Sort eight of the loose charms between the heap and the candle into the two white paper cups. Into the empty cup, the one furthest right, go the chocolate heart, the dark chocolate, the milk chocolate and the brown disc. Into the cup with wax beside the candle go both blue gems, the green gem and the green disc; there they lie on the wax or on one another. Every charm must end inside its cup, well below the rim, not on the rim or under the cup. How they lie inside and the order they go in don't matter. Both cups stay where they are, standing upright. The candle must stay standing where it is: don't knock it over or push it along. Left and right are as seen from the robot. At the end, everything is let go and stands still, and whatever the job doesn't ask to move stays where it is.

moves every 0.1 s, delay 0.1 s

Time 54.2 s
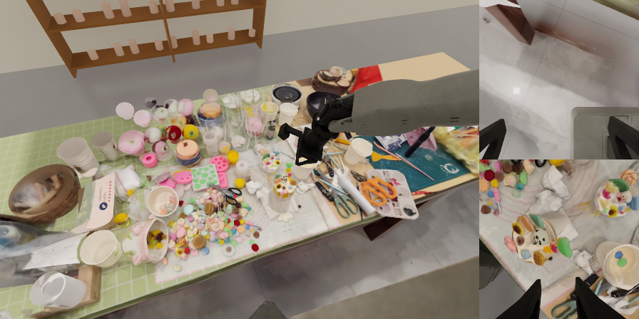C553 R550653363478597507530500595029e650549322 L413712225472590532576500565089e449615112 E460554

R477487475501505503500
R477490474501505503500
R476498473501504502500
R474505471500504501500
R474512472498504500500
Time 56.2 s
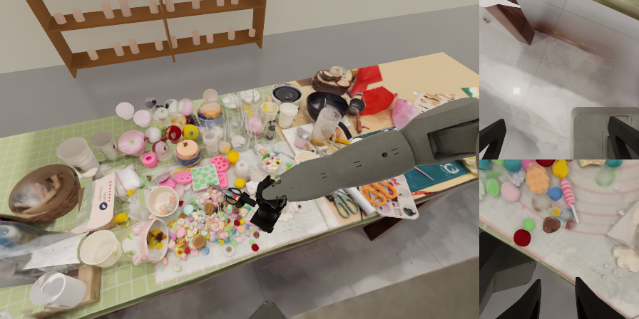C553 R524693323503600497555500584029e620590333 L413712225472590532576500565089e449615112 E460554

R484515500499501498500
R493515498e481500509
R496513499e485494511
R495509503
R491504510
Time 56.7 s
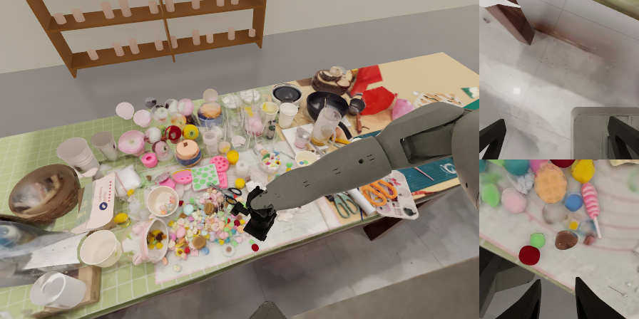C553 R522702320507600495555500583029e611595336 L413712225472590532576500565089e449615112 E460554

R491501508
R495504502
R496505502
R498506502e493499503
R499507500e494499503
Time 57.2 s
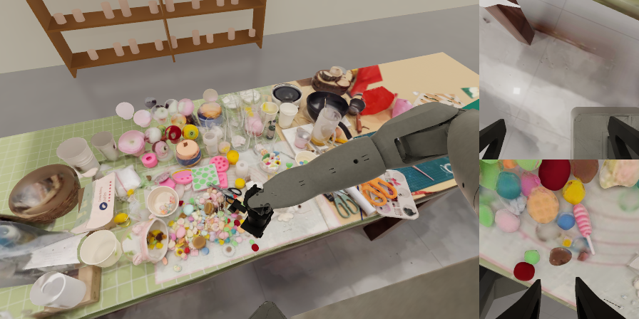C553 R520705323506600496556500583029e609595336 L413712225472590532576500565089e449615112 E460554

R497502502
R493497505
R494497504
R495497504
R496498503
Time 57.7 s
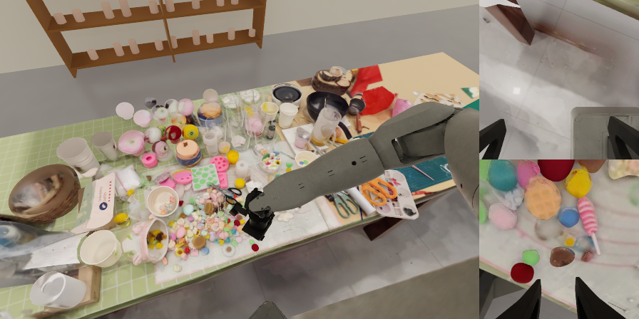C553 R521707322507600496556500583029e608595337 L413712225472590532576500565089e449615112 E460554

R496498503
R497498502
R498498502
R499498501
hold
hold
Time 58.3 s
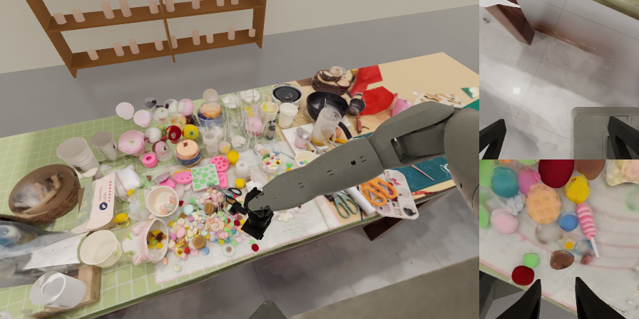C553 R520706323506600496556500583029e607596337 L413712225472590532576500565089e449615112 E460554

hold
R494500494500506500500
R490501490500510500500
R490501489500506501500
R495505487499504500500
R498506488499506500500
R498505489500506500500
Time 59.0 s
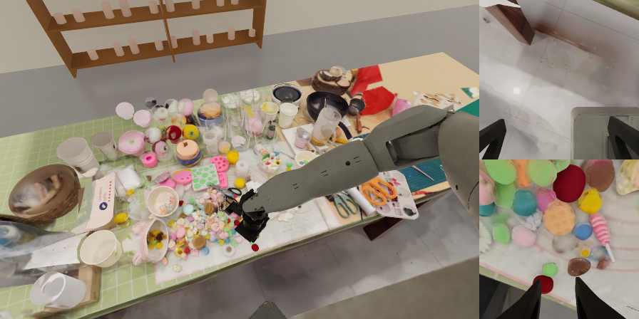C553 R515706320504600497565500576029e605598336 L413712225472590532576500565089e449615112 E460554

R498504491500504500500
R498505494
R500507496
R502508498
R503508497
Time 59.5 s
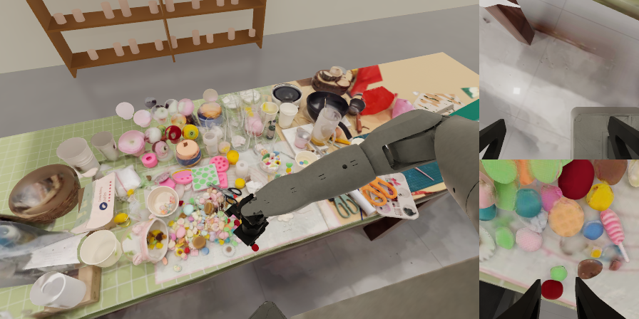C553 R514709318504600497569500572029e604600335 L413712225472590532576500565089e449615112 E460554

R502505497
R502503496
R502501496
R502501497
R502501497
R502501497
R502501497
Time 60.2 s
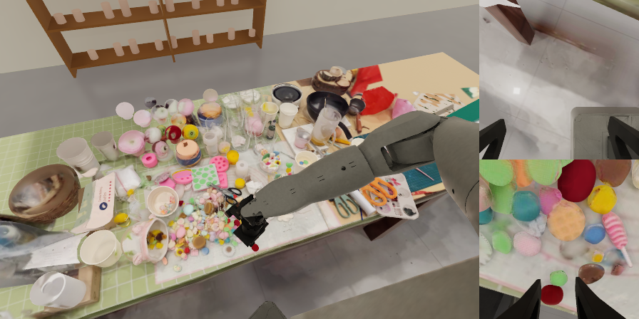C553 R514710318504600497569500572029e604601335 L413712225472590532576500565089e449615112 E460554

hold
hold
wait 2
R501502500
R502504499500499500500
R502506499
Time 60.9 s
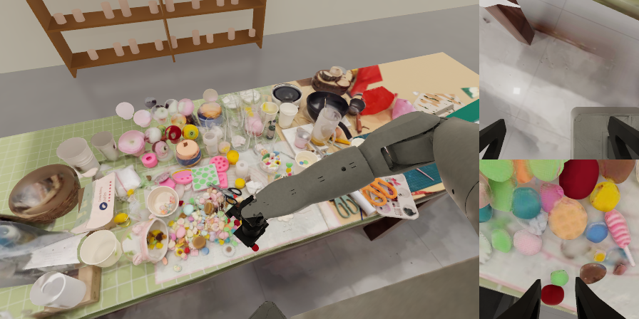C553 R514711318504600497569500572029e604601335 L413712225472590532576500565089e449615112 E460554

R502507499
R501505499
R500504499
R500505499
R501503500
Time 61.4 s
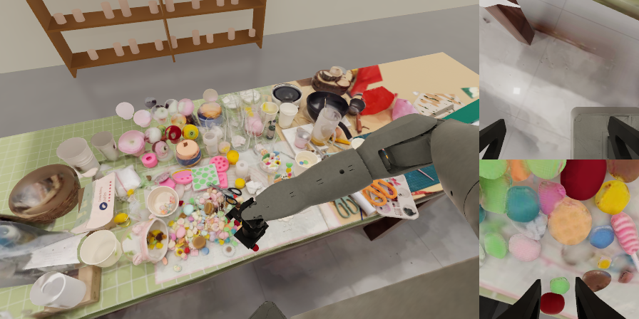C553 R514714318504600497569500573029e603602334 L413712225472590532576500565089e449615112 E460554

Re502503496
Re503502497
R503501498
R502500499
R502500499
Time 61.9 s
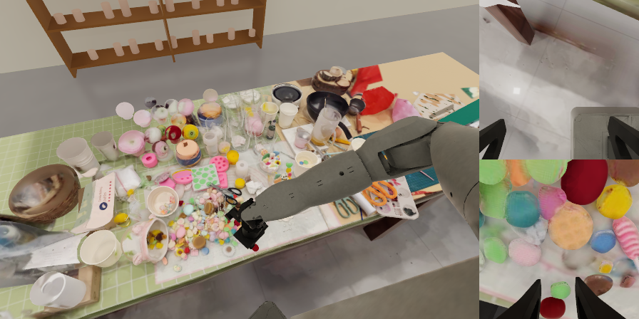C553 R514714318503600497569500573029e603603334 L413712225472590532576500565089e449615112 E460554

R502500500
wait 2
R501500500500500500492
R501500500500500500492
R501500500500500499485
R501500501500500499487
R502500502501500500489
R501500501500500500493
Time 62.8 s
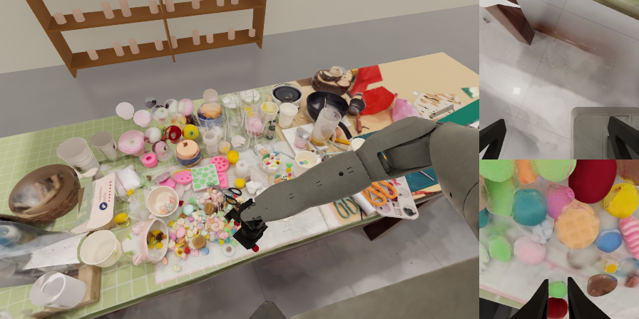C553 R513714317503600496568501573016e603603333 L413712225472590532576500565089e449615112 E460554

R501500500500500500493
R501500500500500500493
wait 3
R501487501
R501474501
R502455506502499503490
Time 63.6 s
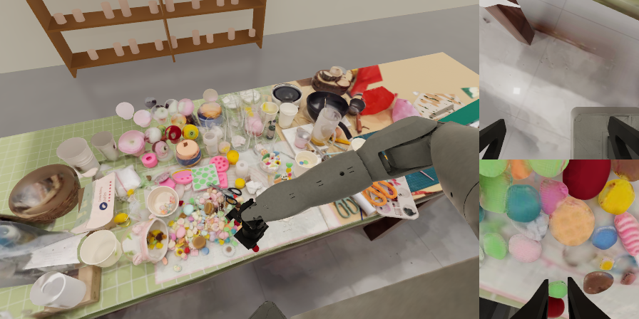C553 R515713317505600497568499573016e605602334 L413712225472590532576500565089e449615112 E460554

R500442513504497506490
R503435522506496509490
R507435528508496510490
R512437526508495510490
R513437523507495509490
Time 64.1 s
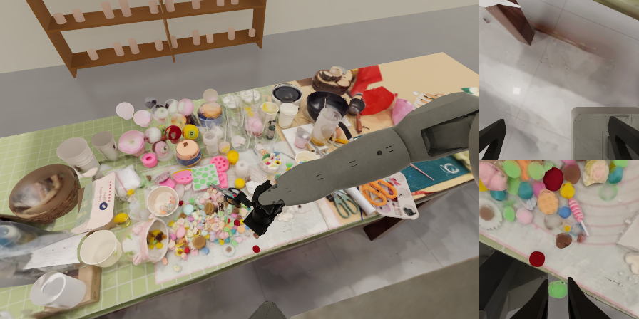C553 R520688323494600504564500577016e619587336 L413712225472590532576500565089e449615112 E460554

R513437525507495509490
R513437529508494510490
R516447530507495508490
R519455530505495506490e533461484
R518465530504495504490
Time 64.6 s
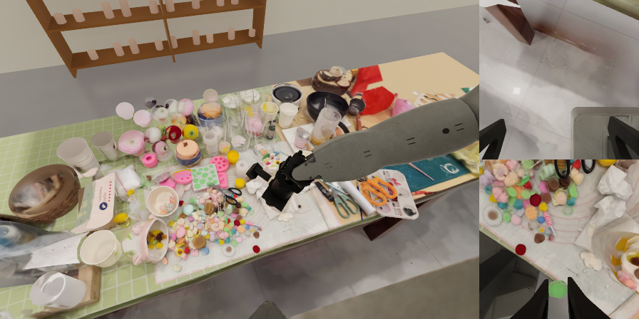C553 R526666333481597512556501583016e635569332 L413712225472590532576500565089e449615112 E460554

R517472529503496503490
R517478528502496502490
R518481529502495502490
R518484532502496501490
R520487533502496500490
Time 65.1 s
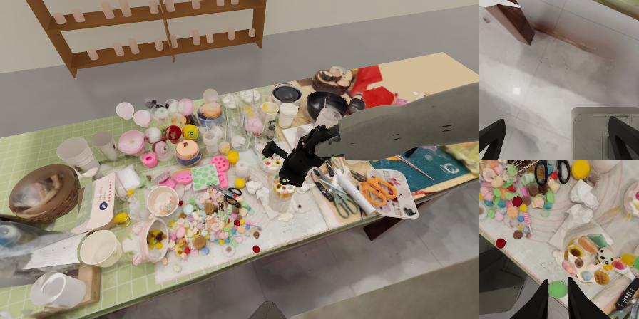C553 R537655347475596512548501588016e647556325 L413712225472590532576500565089e449615112 E460554

R518491532501496500490
R517492531501496500490
R518494532501496500490
R518496532501495499490
R518499532500495498490
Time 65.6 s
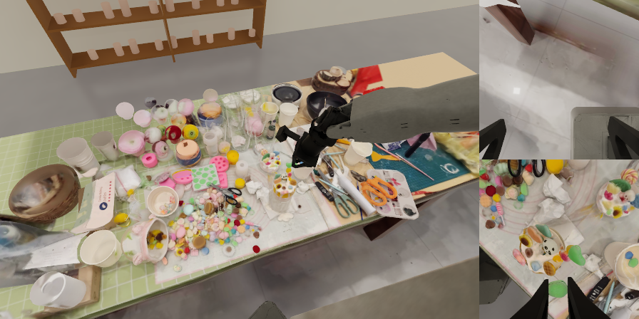C553 R548654362475596510540500592016e650551322 L413712225472590532576500565089e449615112 E460554

R516501531500495499490
R515505529500495498490
R514508528500495497490
R511514525499494497490
R507518522498494497490
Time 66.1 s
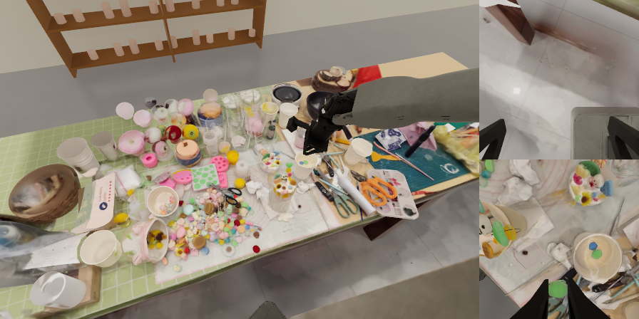C553 R560659378481598508531499595016e649552322 L413712225472590532576500565089e449615112 E460554

R505522519498494496490
R503524516499494495490
R502526515498494495490
R502528513497494495490
R501529513498495496490
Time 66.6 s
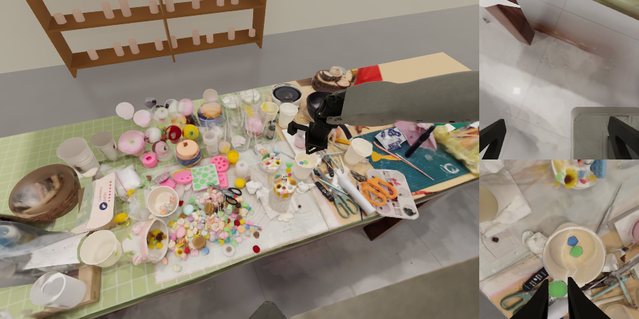C553 R567671387491600503522499598016e643559327 L413712225472590532576500565089e449615112 E460554

R498528510499495497490
R494517505499497499490
R492515501e492515502
R490516500e493515502
R494520500500499500490e492515502
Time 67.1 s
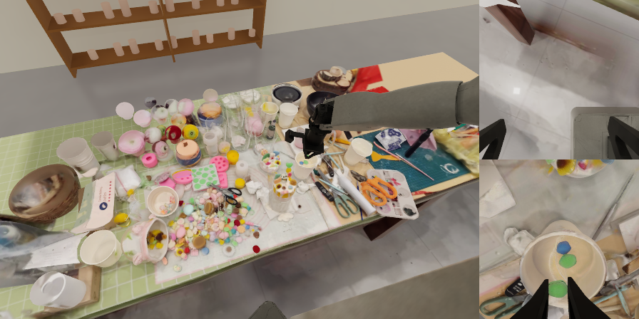C553 R569682392496600501517499598016e638567331 L413712225472590532576500565089e449615112 E460554

R498521495
R492515492
R490507499
R490504502
R491503502
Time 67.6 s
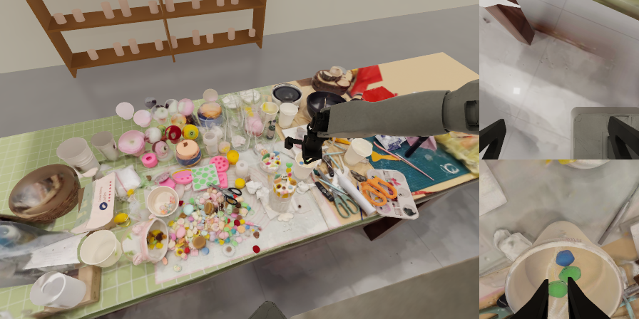C553 R571691391498600501517499599016e635571331 L413712225472590532576500565089e449615112 E460554

R490504500
R490504499
R490503499
R490500499
R491498499
